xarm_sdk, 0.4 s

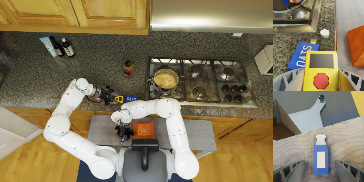R 213 148 -68, -40 13 -91, 32 95 0, 39. L 448 179 134, 6 -75 -66, -100 -3 -6, 44. Camera -99 27 1172, 51 2 -86, 2 -100 -1
right.set_servo_cartesian([213.3, 148.0, -67.6, -179.7, -24.5, 161.4])
right.set_gripper_position(399)
left.set_servo_cartesian([448.4, 178.9, 134.0, -174.8, -48.5, -92.0])
left.set_gripper_position(445)

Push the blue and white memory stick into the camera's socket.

right.set_servo_cartesian([213.2, 149.1, -67.7, -179.8, -24.6, 161.3])
right.set_gripper_position(341)
left.set_servo_cartesian([448.2, 179.2, 133.7, -174.8, -48.6, -92.1])
left.set_gripper_position(0)
